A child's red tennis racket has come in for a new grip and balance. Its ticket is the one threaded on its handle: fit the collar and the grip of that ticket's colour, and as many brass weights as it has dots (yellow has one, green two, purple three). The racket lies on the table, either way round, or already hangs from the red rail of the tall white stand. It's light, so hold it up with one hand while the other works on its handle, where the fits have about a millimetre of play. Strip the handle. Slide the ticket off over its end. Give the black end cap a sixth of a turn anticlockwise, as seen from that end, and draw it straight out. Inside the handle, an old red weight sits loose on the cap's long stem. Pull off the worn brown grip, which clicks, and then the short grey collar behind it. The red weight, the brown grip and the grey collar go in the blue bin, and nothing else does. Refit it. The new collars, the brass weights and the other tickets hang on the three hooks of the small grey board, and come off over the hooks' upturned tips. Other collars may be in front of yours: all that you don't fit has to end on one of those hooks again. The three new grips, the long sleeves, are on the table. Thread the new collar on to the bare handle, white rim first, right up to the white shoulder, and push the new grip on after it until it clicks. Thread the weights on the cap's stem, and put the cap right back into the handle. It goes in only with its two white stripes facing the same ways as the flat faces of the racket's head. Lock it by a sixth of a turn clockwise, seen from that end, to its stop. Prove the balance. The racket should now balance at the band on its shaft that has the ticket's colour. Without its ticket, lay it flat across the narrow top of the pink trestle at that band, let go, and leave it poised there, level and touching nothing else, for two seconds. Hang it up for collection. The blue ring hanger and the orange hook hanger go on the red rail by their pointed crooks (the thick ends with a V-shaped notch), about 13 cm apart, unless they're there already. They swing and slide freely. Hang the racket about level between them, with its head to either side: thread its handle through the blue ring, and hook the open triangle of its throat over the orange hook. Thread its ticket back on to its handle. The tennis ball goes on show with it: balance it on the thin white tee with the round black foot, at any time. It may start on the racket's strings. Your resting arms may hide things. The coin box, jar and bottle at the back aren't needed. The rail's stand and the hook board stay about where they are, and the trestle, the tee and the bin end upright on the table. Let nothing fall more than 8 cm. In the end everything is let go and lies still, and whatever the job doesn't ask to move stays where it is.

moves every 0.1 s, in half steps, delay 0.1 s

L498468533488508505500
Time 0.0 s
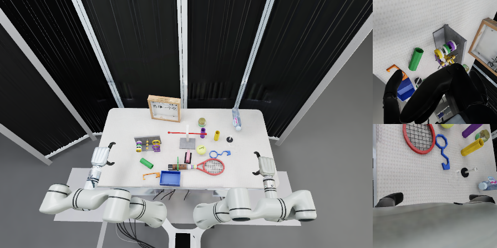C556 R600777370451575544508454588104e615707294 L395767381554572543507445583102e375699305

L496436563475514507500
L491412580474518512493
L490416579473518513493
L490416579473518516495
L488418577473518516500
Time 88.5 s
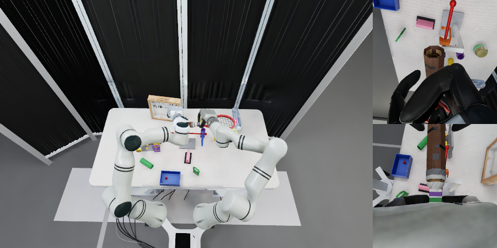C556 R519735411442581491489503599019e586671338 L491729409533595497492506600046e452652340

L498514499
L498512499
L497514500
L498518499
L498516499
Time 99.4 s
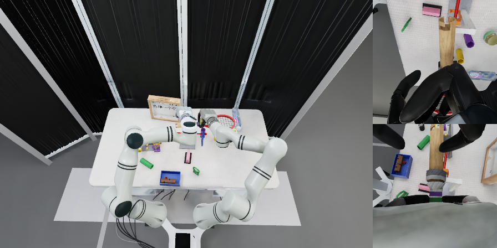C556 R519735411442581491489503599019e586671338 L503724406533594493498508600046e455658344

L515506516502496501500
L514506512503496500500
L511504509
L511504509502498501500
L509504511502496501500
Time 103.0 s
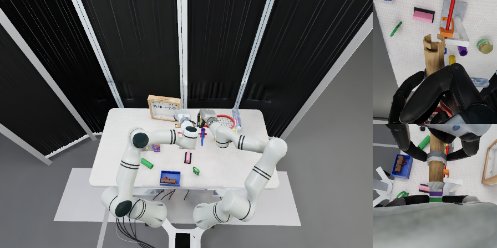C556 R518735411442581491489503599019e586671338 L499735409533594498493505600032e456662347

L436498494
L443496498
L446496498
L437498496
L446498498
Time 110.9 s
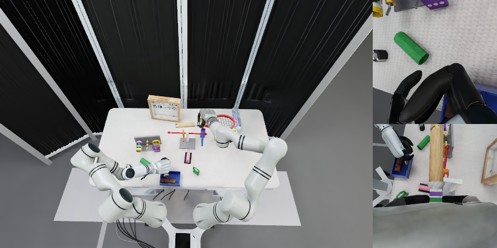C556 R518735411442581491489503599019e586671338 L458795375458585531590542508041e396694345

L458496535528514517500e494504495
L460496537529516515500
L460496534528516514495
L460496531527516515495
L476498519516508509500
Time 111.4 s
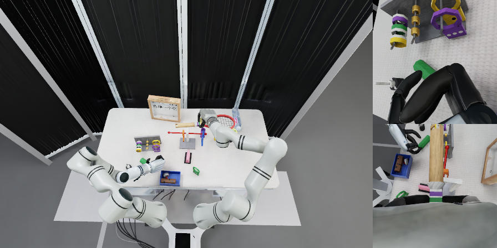C556 R518735411442581491489503599019e586671338 L448794384454568557585552507038e393696342

L478500516515508508500
L477498520518510510500
L472498520518508510500
L487498512509506505500
L488500511507506504500
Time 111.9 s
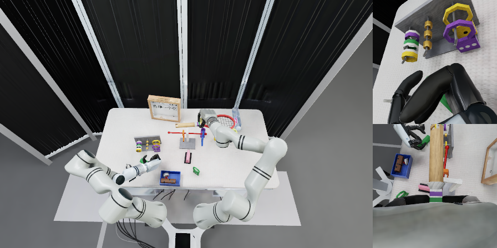C556 R518735411442581491489503599019e586671338 L442793388454555569582557509037e391698339

L487498512509506505500
L482500511510504506500
L486500509509504505500
L486500509507504504500
L488498511509504505500
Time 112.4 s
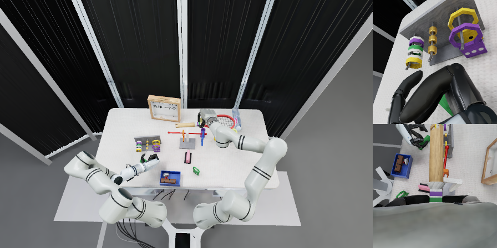C556 R518735411442581491489503599019e586671338 L439793391455548575580560509037e390700338

L491500508507504504500
L495502503
L496500502
hold
hold
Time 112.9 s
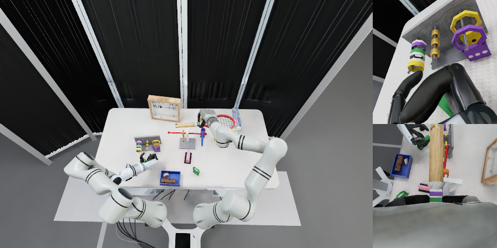C556 R518735411442581491489503599019e586671338 L438793392456544578579561510037e390700338

L496500517
L494500532
L499498531
L502498525
L500500521
L501498520
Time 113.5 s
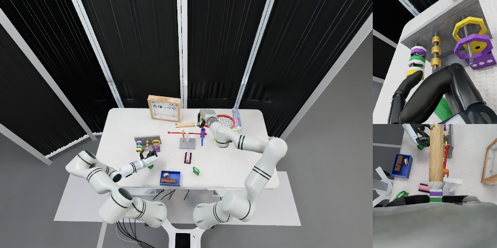C556 R518735411442581491489503599019e586671338 L437793398456545578579561510037e391700340

L502498513
L502498510
L499500513
L501500517
L502500515
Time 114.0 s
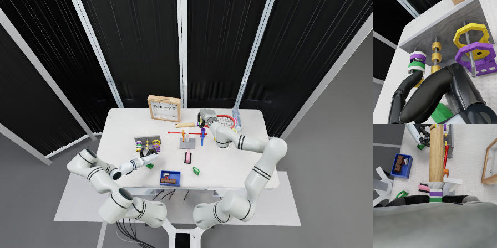C556 R518735411442581491489503599019e586671338 L436793401456545578579561510037e392699341

L502500510500500500466
L502500504500500500466
L502498501500500500490
L502498501500500500490
L502498501500500500490
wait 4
L500502500
L500504500
L501504490494500500490
L500502482487500499490
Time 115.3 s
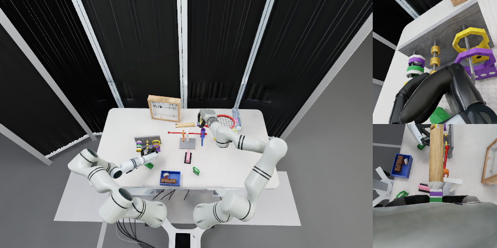C556 R518735411442581491489503599019e586671338 L437793403456545577579561510015e393698342

L501500477477500499490
L501498480470502501490
L500496482470504501490
L498494485475504502490
L495496490483504504490
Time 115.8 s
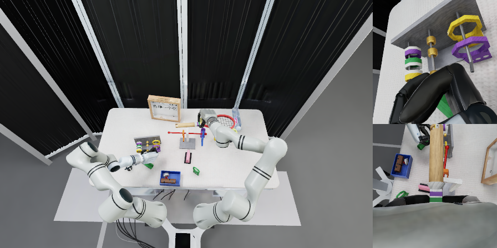C556 R518735411442581491489503599019e586671338 L438792398457563564581559497015e396688344

L497496492492504503490
L496496489
L498494487494500500490
L499494486493500499490
L500496494
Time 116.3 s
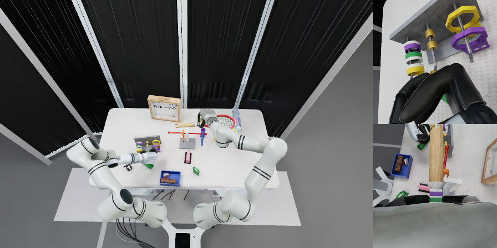C556 R518735411442581491489503599019e586671338 L438791395457568559580559491015e399682345

hold
hold
hold
L499498483500496497490
L498496469498490493490
L488498474492478485490
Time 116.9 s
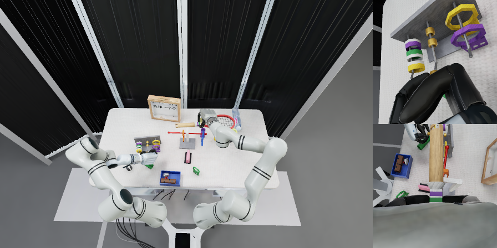C556 R518735411442581491489503599019e586671338 L438790392457569558581558491015e399681344

L481498489490472481490
L481496494492472479490
L482496493490472478490
L482496493490470478490
L481496494492470479490
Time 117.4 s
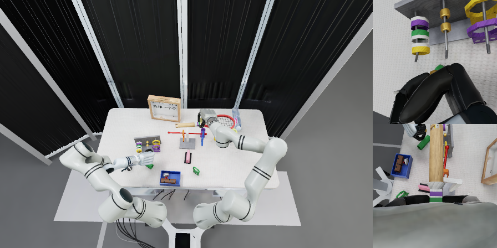C556 R518735411442581491489503599019e586671338 L434790389459581541590542507015e394682340

L481498491492470479490
L481498491492472479490
L482498493490470478490
L481496494491470476490
L482496493493470478490
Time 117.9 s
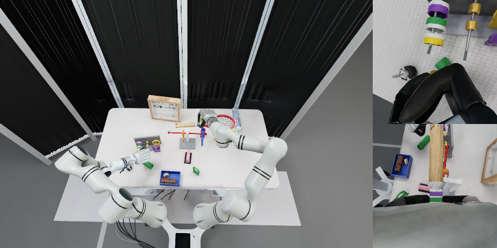C556 R518735411442581491489503599019e586671338 L429789387467592523592526529015e390684336

L480496493492472479490
L482496493490472478490
L480496496492472479490
L480496493492470479490
L481496491492470479490
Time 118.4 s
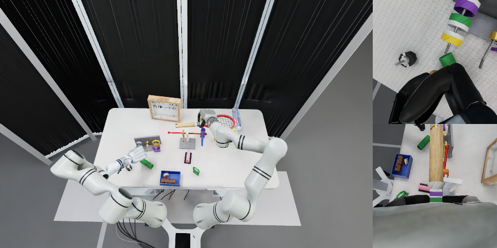C556 R518735411442581491489503599019e586671338 L424789385482598508585511551015e386685332

L482498493490470478490
L481498494492470479490
L481496494492470479490
L481496491490470478490
L480496493492472479490
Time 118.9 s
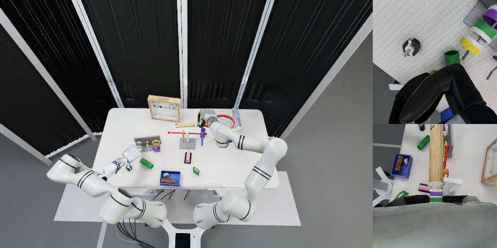C556 R518735411442581491489503599019e586671338 L420788383502600496569502572015e384686328

L480498493492472479490
L481498491492470479490
L481496491492470479490
L481496491490470478490
L480496493489472480490
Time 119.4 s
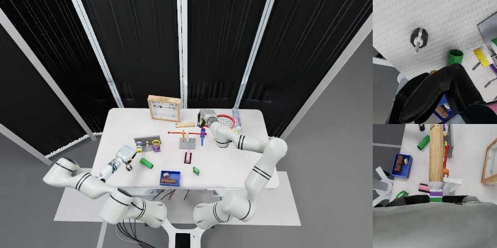C556 R518735411442581491489503599019e586671338 L416787380523597491548497588015e381685324

L480498493490472481490
L480498493490470481490
L481498491490470478490
L481498491492472479490
L479500490490472481490
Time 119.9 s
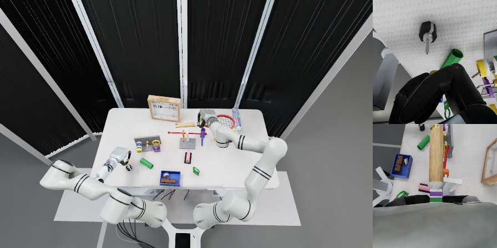C556 R518735411442581491489503599019e586671338 L411787379545589491522498597015e380684321

L481500491489470480490
L487508494493480486490
L493516496497492495490
L497518497
L497516500500496497490
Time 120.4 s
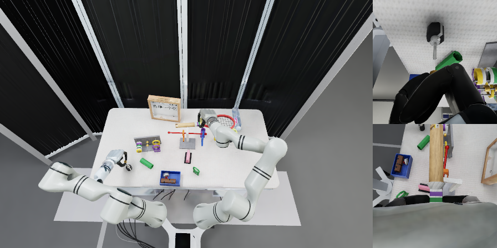C556 R518735411442581491489503599019e586671338 L408788377556583495506503600015e380684319

L497516500498496496490
L497514500498496496490
L498510499
L500506497
hold
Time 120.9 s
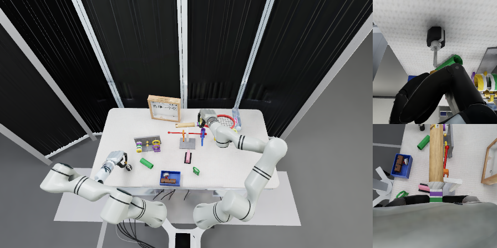C556 R518735411442581491489503599019e586671338 L407791377558581495504503600015e379687320

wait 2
L499506502
L502512501500500497490
L503510500
L501512498
L500514500
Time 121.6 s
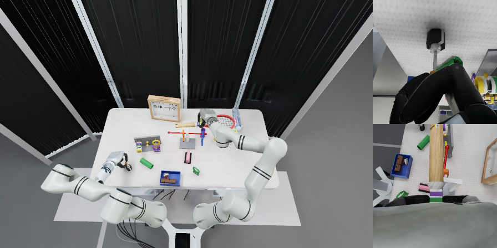C556 R518735411442581491489503599019e586671338 L407793377559581495503503600015e379689320

L500512500
L501512498
L498514499
L498510499
L500510500
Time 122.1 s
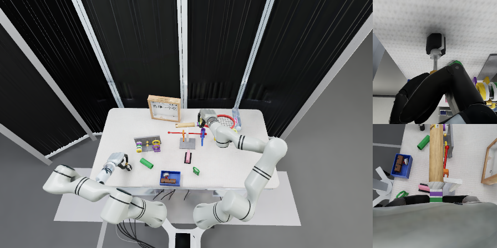C556 R518735411442581491489503599019e586671338 L407796377559581495503504600015e379692320

L500514500
L500512500
L501506498
hold
hold
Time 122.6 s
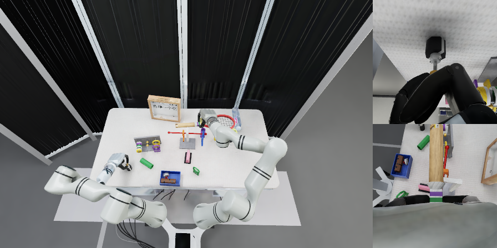C556 R518735411442581491489503599019e586671338 L408798377559580495504503600015e378695320

hold
L498500499500500500520
L498500499500500500520
L498500499500500500511
hold
hold
